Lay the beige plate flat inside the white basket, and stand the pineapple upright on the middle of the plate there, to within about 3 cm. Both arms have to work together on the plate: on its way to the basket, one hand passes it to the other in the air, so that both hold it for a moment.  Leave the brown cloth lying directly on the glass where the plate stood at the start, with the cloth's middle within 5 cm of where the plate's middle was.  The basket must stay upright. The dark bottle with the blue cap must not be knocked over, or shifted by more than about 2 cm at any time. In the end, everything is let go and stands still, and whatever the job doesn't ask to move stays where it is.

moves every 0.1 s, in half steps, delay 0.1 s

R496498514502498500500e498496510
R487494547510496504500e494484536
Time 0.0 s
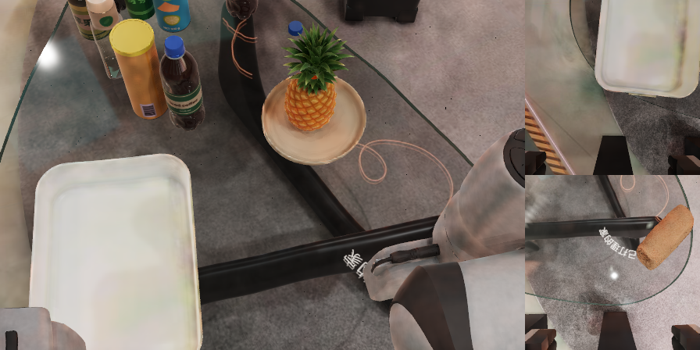C562 R551673304499600501598501520078e577589192 L431676277499600498598501519078e454589165

R471488597519492507500e488470575
R457490649527488510500e479458622
R444496692530484513500e470452669
R438510719532484513500e462454703
R438524727531484511500e456466718
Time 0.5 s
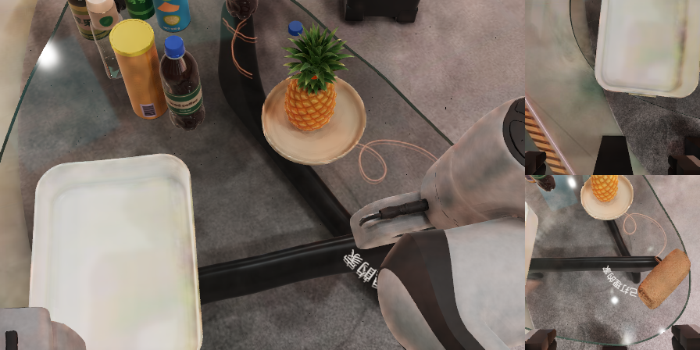C562 R545667327492597523597502525078e574586204 L431676277499600498598501519078e454589165

R446534716529486509500e455482712
R455540687523488506500e459496686
R466536638518490503500e468504641
R479526586508492501500e478506592
R485516546504494501500
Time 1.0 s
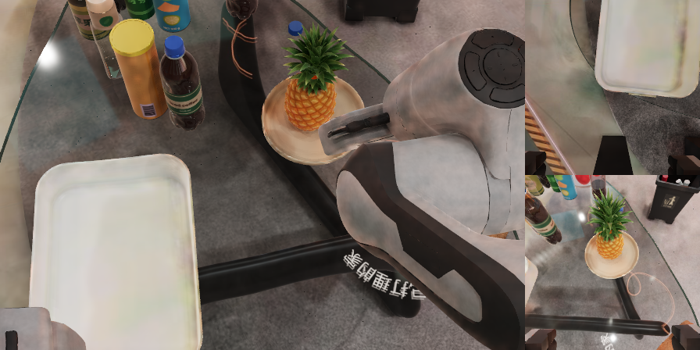C562 R538672357488592538595500531078e569582230 L431676277499600498598501519078e454589165

R490506523
R492502513
R493504509
R495506507
R495508505
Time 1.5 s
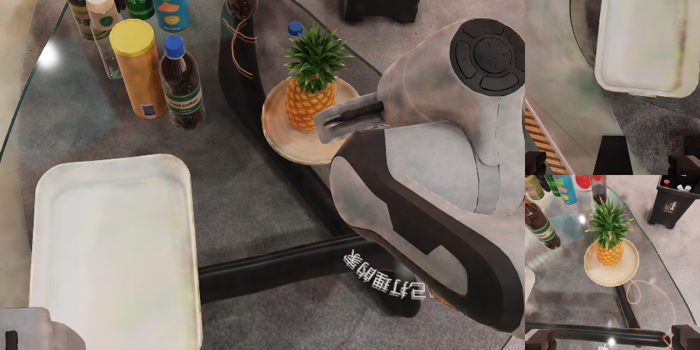C562 R538672359487591539595500532078e568583234 L431676277499600498598501519078e454589165

R495508505
R495506503
R497504504
hold
hold
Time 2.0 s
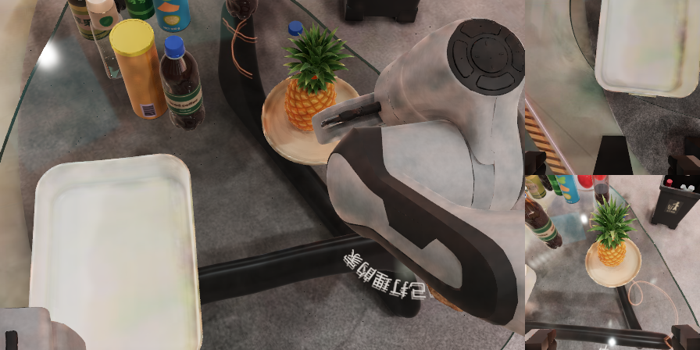C562 R537673360487591538594500533078e567583235 L431676277499600498598501519078e454589165

hold
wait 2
R494506523498502500500 L506490525502500498500
R484514548 L512478551
R477522571496504499500 L521470574503498494500
R471530584494506499500 L527468589501498492500
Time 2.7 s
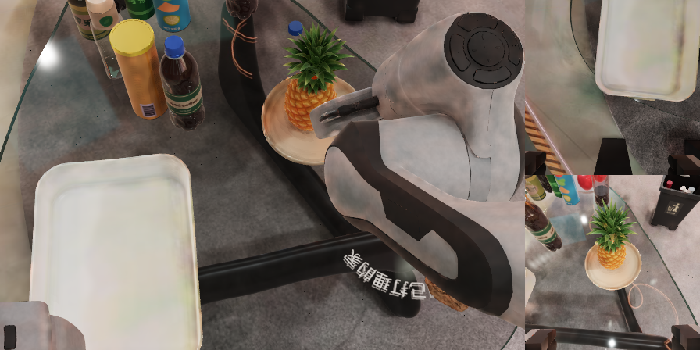C562 R536673363487591539594500533078e566584238 L431673279499600500598501518078e454589166

R469534592494506499500 L529472598501498492500
R467534594492508499500 L529476602499496492500
R467532594492510499500 L529476602499496492500
R467530594492510499500 L529476602499496492500
R469528594492510497500 L529474602499496492500
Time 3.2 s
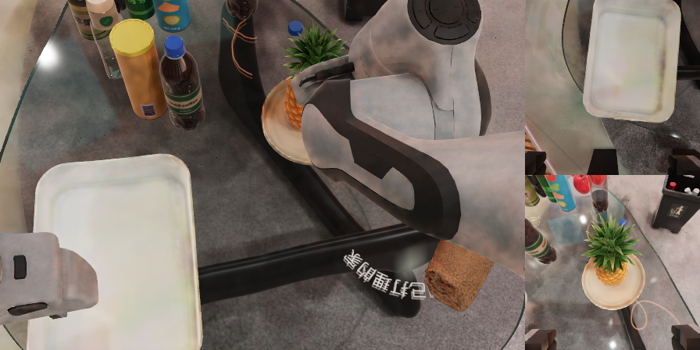C562 R531679379487592538595501531078e562589255 L435666296503600504598497519078e451585178

R469526592490508496500 L529474600499496492500
R479518570492508497500 L523484574499498494500
R484516564493508495500 L522486568497498493500
R487514559495508495500 L521488560497498493500
R487512555495508495500 L521486558497496491500
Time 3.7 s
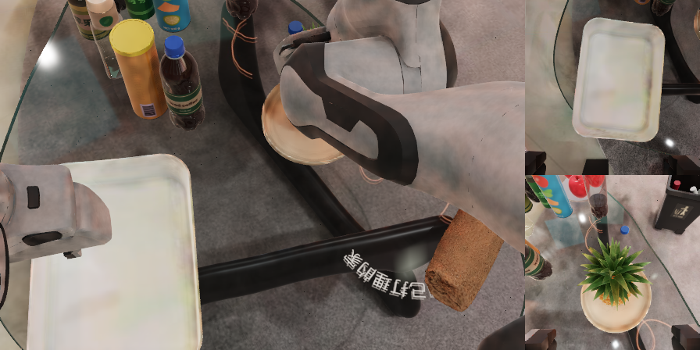C562 R526683392487593535595502530078e558596267 L438661309505600506598494519078e449583189

R491508543495508495500 L517490545497496493500
R494508538495508495500 L514496528495498495500
R497506534495508493500 L512502514495498495500
R497504532495508493500 L511504506495498495500
R500502528495506493500 L510504502495498495500
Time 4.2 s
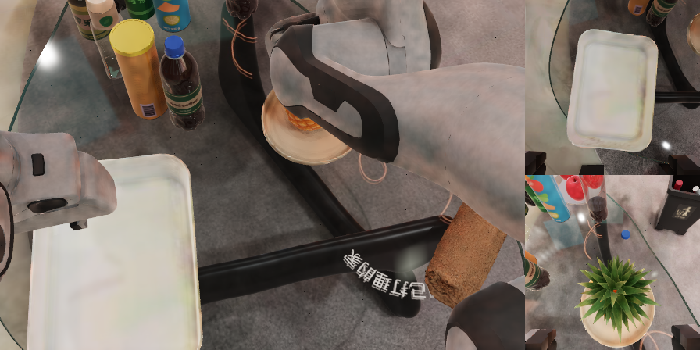C562 R523685398488593535596502529078e556600272 L439659315506600507598492520078e449582194

R500502526495506495500 L510502502494498497500
R500502524497506495500 L508502501494498497500
R500502524497508495500 L506502503
R503502523497508495500 L504502503
R503500517497508495500
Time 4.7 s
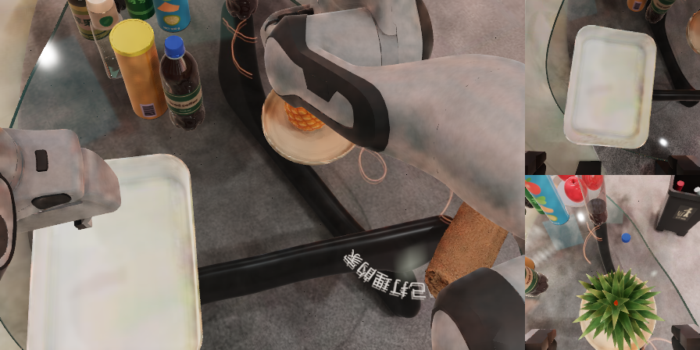C562 R522686402488593534596502528078e555603276 L440660315508600505597491521078e448582195

R504498511497506495500
R507498505497506493500
R508496503495506493500
R508496501495506493500
R508494501497506495500
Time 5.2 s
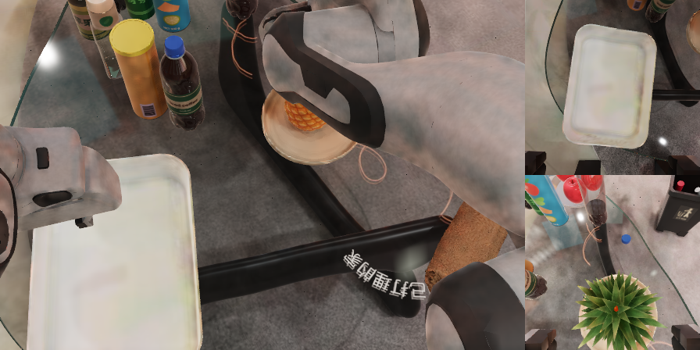C562 R522687403489594533596501528078e555604277 L440660315508600505597491521078e448582196

R508496503499506496500
R506498503
hold
hold
hold
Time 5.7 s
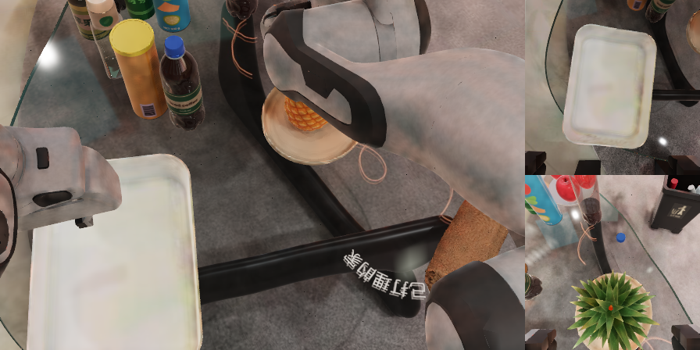C562 R523686403491594533597500525078e555604277 L440660315508600505597491521078e448582196

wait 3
R497522506
R494546511
R494544511
R493552517
R493548521
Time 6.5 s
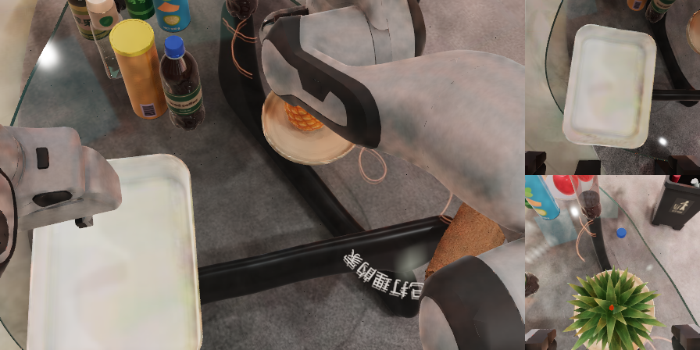C562 R522692404492595531597500526078e554607279 L440660315508600505597491521078e448582196

R494546523
R495532519
R495528519
R495522517
R496520516
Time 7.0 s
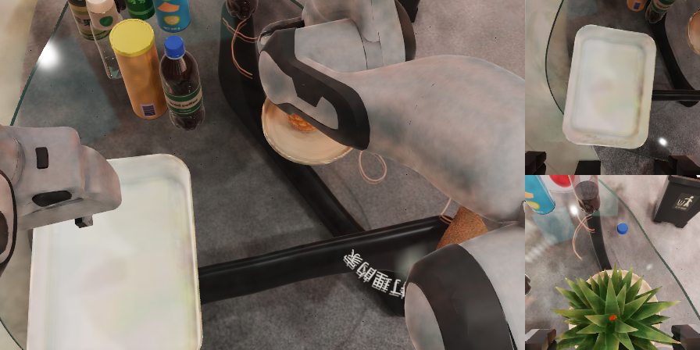C562 R522699406492595531597499526078e553610283 L440660315508600505597491521078e448582195

R496518514
R496518514
R496518514
R496518514
R496514512
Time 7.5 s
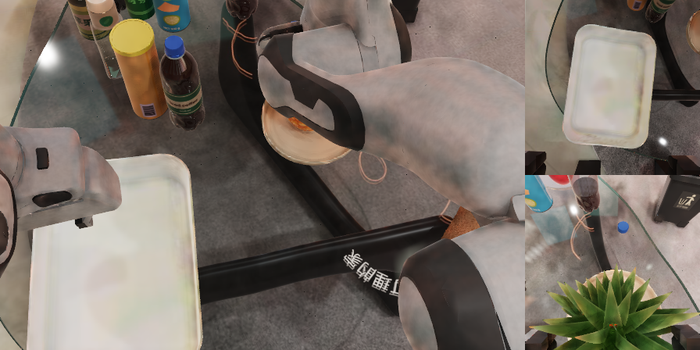C562 R522702407492595531597499526078e552613284 L441660315508600505597491521078e448582195

R496508512
R496504510
R497500508
R497498508
R497500506
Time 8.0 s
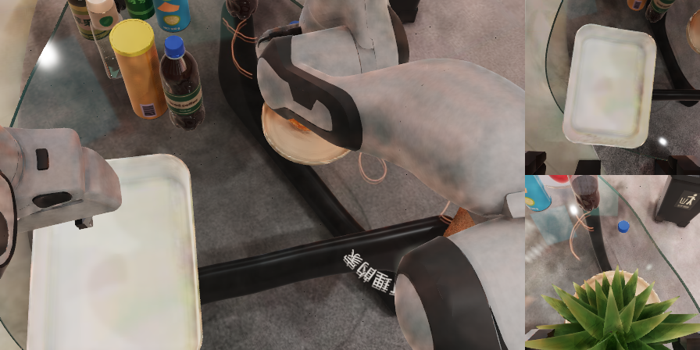C562 R521704408492595532597499526078e552614285 L441660315508600505597491521078e448582195

R497500504
hold
hold
hold
hold
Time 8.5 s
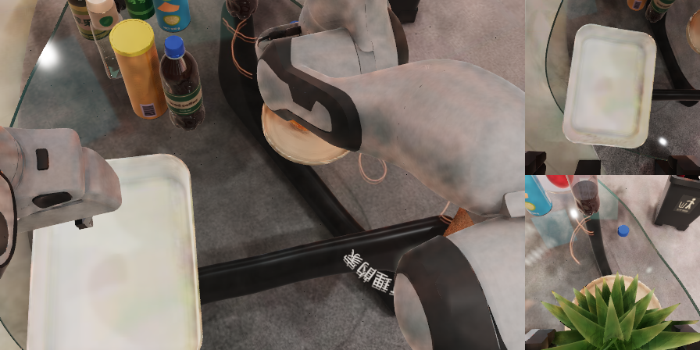C562 R521704408492594533597499526078e552614286 L441660315508600505597491521078e448582195

hold
R500500498498500502495
R500500498498500502495
R500500498498500502491
R500500498498500502491
R500500498498500502491
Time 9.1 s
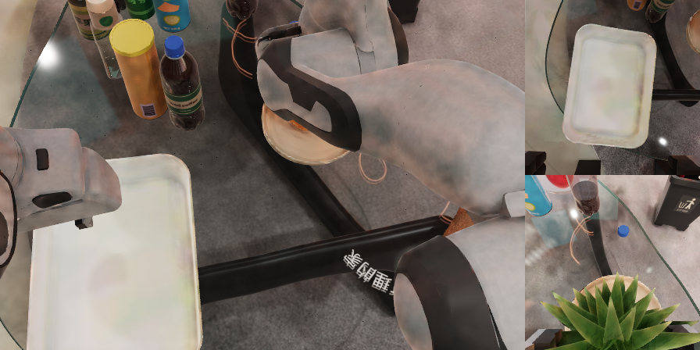C562 R521704408492594533597499525055e552614286 L441660315508600505597491521078e448582195

R500500498498500502491
R500500498498500502491
R502500498498500500491
R502500498498498500491
R502500498500498500495
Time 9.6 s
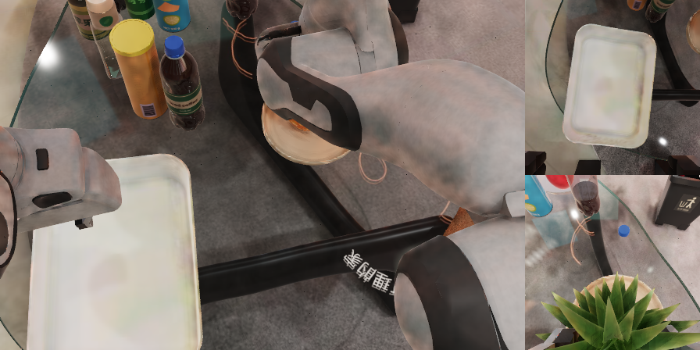C562 R521704408491594533597500525045e552614286 L441660315508600505597491521078e448582195

R500500498500498500491
R500500498500498500495
R500500498500498500495
R497472491500498498495
R494444487500498498506
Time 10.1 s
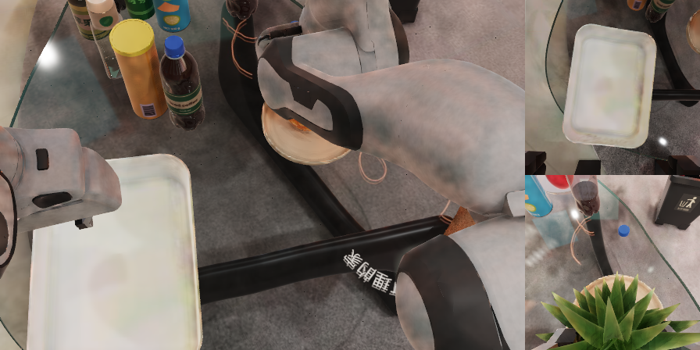C562 R521704408491594533597501525044e552613285 L441660315508600505597491521078e448582195

R487426470
R478412456
R470430433
R463456413
R463482401
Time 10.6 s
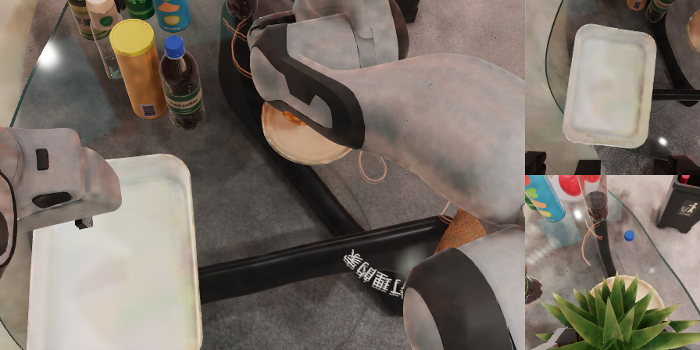C562 R516693403489594532596501527044e552608280 L441660315508600505597491521078e448582195

R463496397
R467498398503506496500
R471496400505506497500
R473494403507506497500
R472492405509506497500
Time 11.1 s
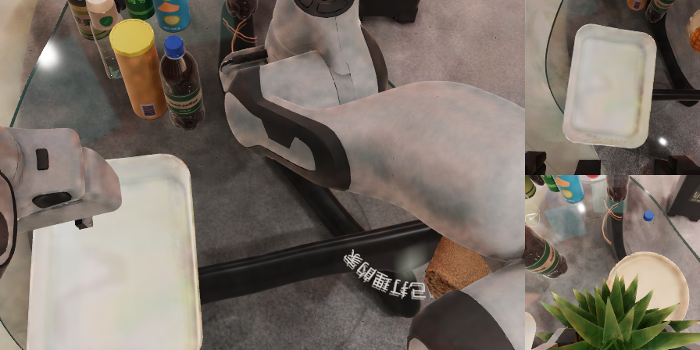C562 R507695387489595529596502527044e550601272 L441660315508600505597491521078e448582195

R472492405509504497500
R472492405509504497500
R472492405509504497500
R472492407508504499500
R484488431508504499500
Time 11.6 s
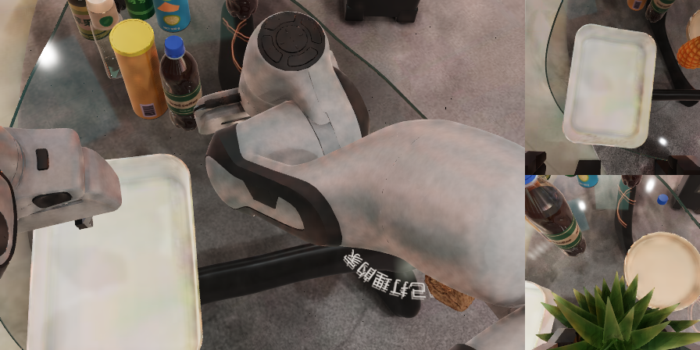C562 R499697371490595529596501528044e549596264 L441660315508600505597491521078e448582195

R487494437508506499500
R492498446508506499500
R495502455508504499500
R496510463508504501500
R498512471508504501500
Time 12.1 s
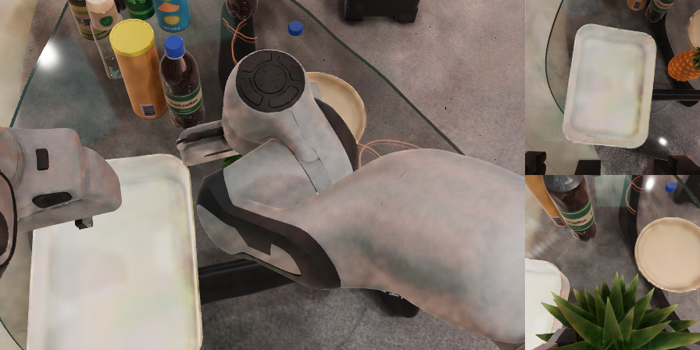C562 R495699362491595529596501527044e549594260 L441660315508600505597491521078e448582195

R501512480508504501500
R502506486508504499500
R502504490510504500500
R499506494510504502500
R499510494508502501500
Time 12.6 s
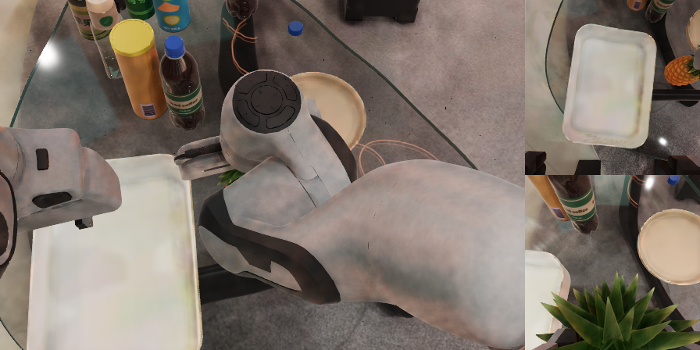C562 R495702359491595530596501526044e548594259 L441660315508600505597491521078e448582195

R497512493508502501500
R497514495508502501500
R496512497508502501500
R498508500508502501500
R498502502508504501500
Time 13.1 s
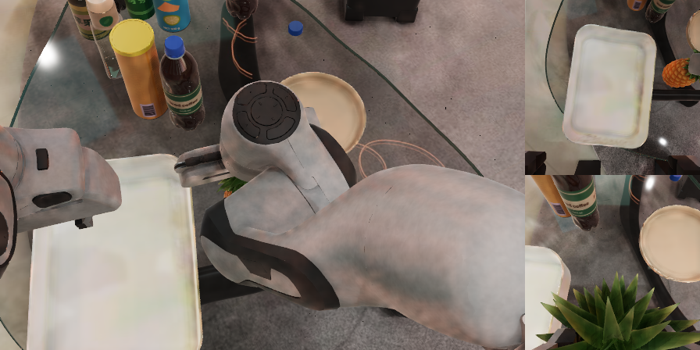C562 R494705358491595530596501527044e548594259 L441660315508600505597491521078e448582195

R497500504508504501500
R497500504508504501500
R497500504508502501534
R500500502506502501534
R500502500504502501523
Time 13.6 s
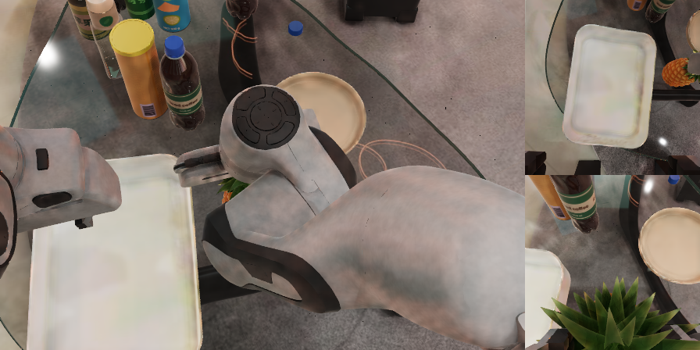C562 R494704358491594532597501526075e547594259 L441660315508600505597491521078e448582195

hold
hold
hold
hold
hold
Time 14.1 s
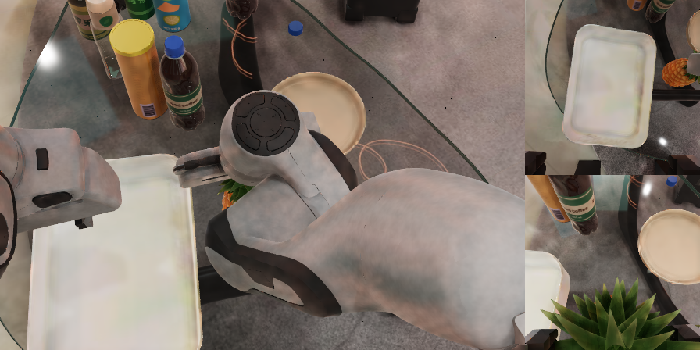C562 R494705358491594533597500525076e548593258 L440660315508600505597491521078e448582195

hold
R500472500
R500444500
R508418503
R517400507
R540412516493510503500
R560432528489518508500
R577458536486522512500
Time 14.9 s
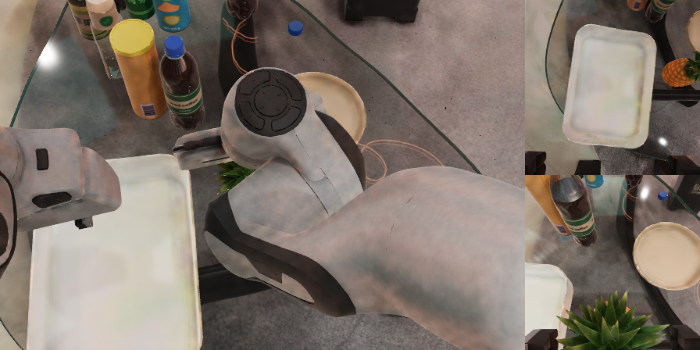C562 R497692361490593535598503520076e551591255 L440660315508600505597491521078e448582195

R585478541486522514500
R582490543486522514500
R578494543486520514500
R572502542485522516500
R568510545485522518500
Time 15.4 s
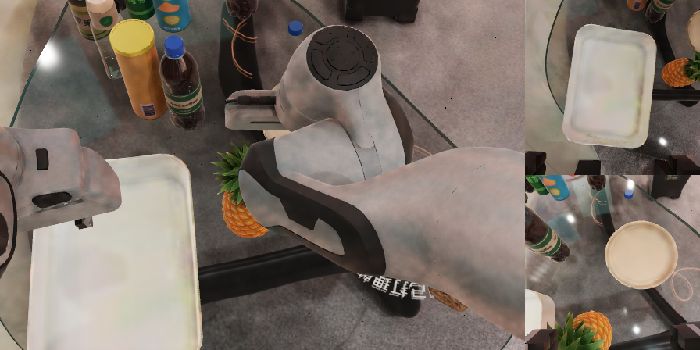C562 R514691368488594532599512502076e555591256 L440660315508600505597491521078e448582195

R564526546485526520500
R560538546482530524500
R552550544482534526500
R548558544482534526500
R542562543482534526500
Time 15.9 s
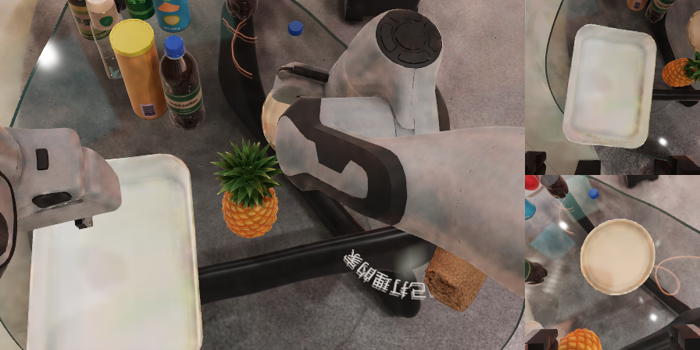C562 R528697375484595528595523477076e557593262 L440660315508600505597491521078e448582195

R538564544484534528500
R532562543486532528500
R524554540488528526500
R518544537490522523500
R506526529493512517500
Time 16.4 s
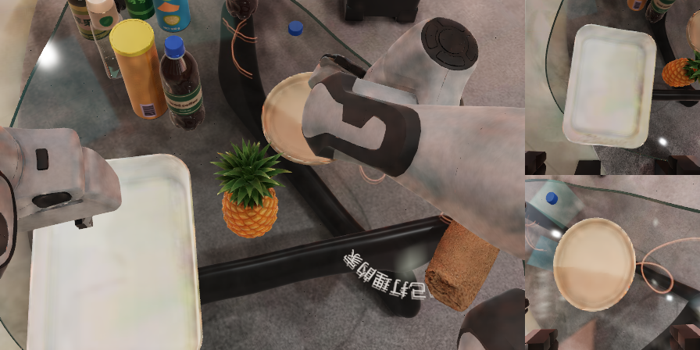C562 R537709380478595524583531454076e558598270 L440660315508600505597491521078e448582195

R500518526496510516500
R496514524496508516500
R497512522496508516500
R497512522496508516500
R497512520496508516500
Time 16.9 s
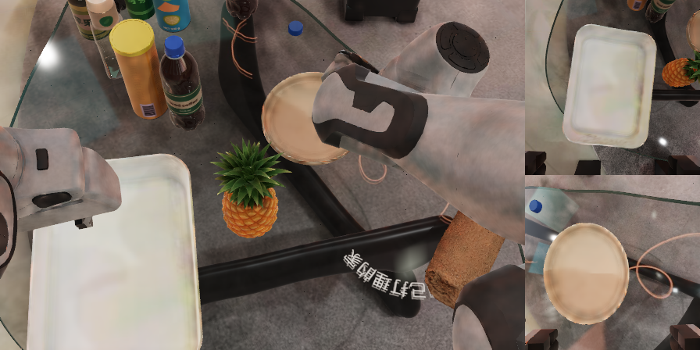C562 R540713382476594524579533448076e559601274 L440660315508600505597491521078e448582195

R497512520496508516500
R495510519496508516500
R495510519496506514500
R491504517496504514500
R487500516496502512500
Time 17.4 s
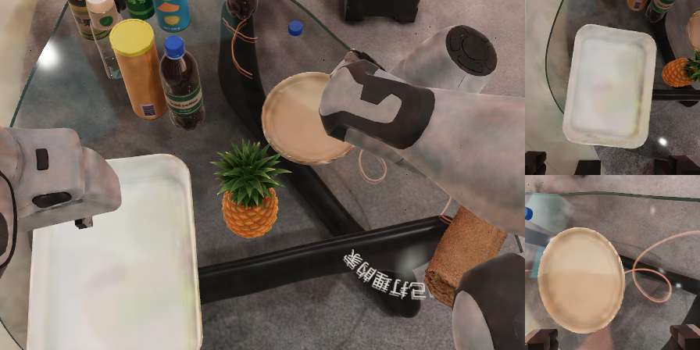C562 R542716383475594524575534444076e559603276 L440660315508600505597491521078e448582195

R484496514498500512500
R482494511498500512500
R482494511498500512500
R484494510498498510500
R488496510499498508500
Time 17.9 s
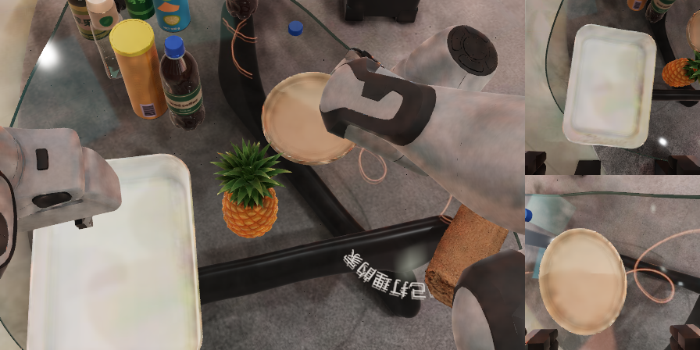C562 R541716384473593524573536442076e560603277 L440660315508600505597491521078e448582195

R493498507499496506500
R497500504
hold
hold
hold
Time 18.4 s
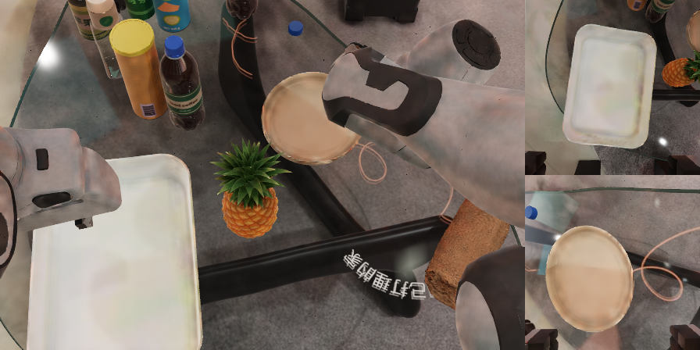C562 R541716385470593523573538443076e560604278 L440660315508600505597491521078e448582195

hold
hold
hold
hold
R504524503500502498460
R505550509500502498460
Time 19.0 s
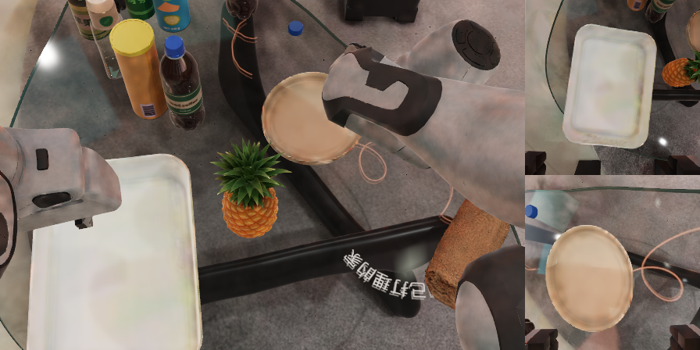C562 R541716385470593523573538443062e560605279 L440660315508600505597491521078e448582195

R508574513500502498462
R509588522502502498484
R510594528502502498505
R510592530
R507584531
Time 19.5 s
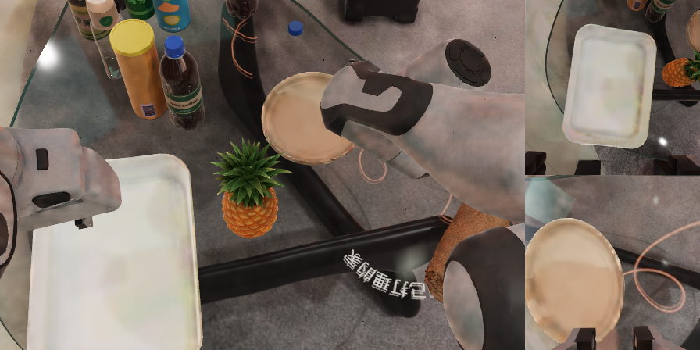C562 R542730386470593521573537442024e560611285 L440660315508600505597491521078e448582195

R503574531
R502558529506502499500
R498548526506502499500
R496538524506500499500
R495530521506500499500
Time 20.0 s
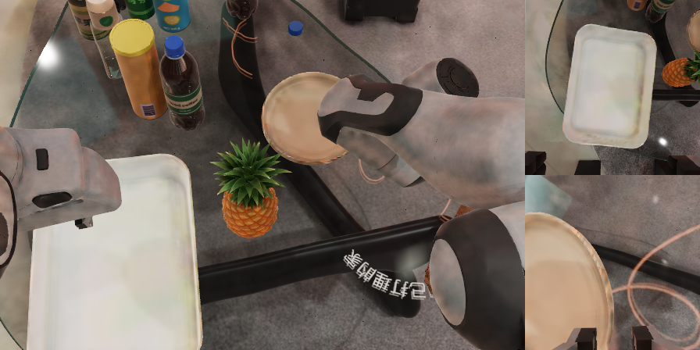C562 R542741388469593521573537442023e561619291 L440660315508600505597491521078e448582195

R497520518506502499500
R498516516505502497500
R498516516505502497500
R498518516505502497500
R496520516505502497500
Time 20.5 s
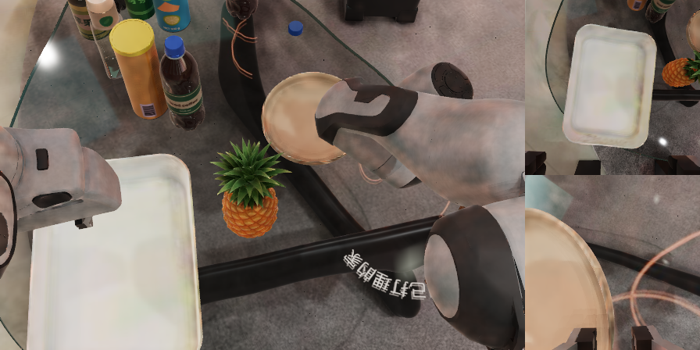C562 R541744390469593521573537443023e561622293 L440660315508600505597491521078e448582195

R494520513505502497500
R496514512505502497500
R496508512505502497500
R498504510507502497500
R500502510507502497500
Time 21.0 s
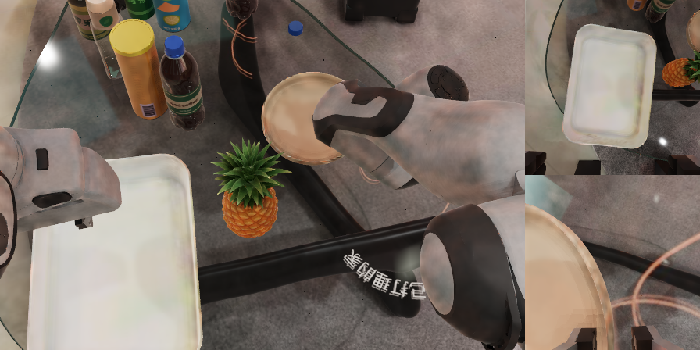C562 R541747390469593521573537443023e560624294 L440660315508600505597491521078e448582195

R501502508505502497500
R501502508
R501502506
R499502504
hold
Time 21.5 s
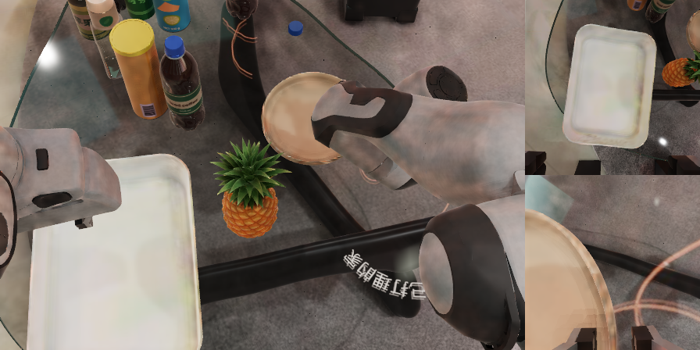C562 R541747391470593523573538443023e560625294 L440660315508600505597491521078e448582195

hold
hold
hold
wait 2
R500500500500500500476
R502500500500500500476
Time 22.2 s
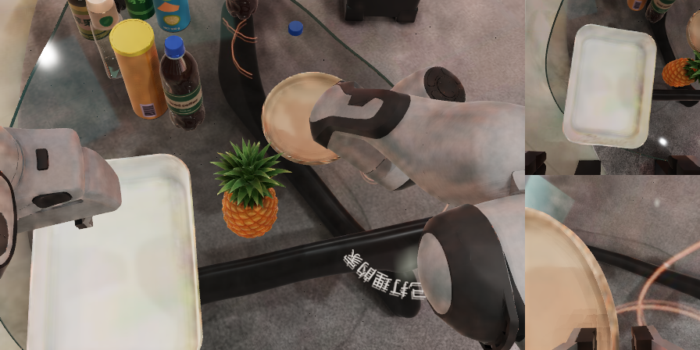C562 R540747391470593523573538443008e560625295 L440660315508600505597491521078e448582195

R502500500500500500492
R502498500500500500495
R502498500500500500495
R502498500500500500495
R502484500
R502470500
R502442502500496500495
R502416502500490500495
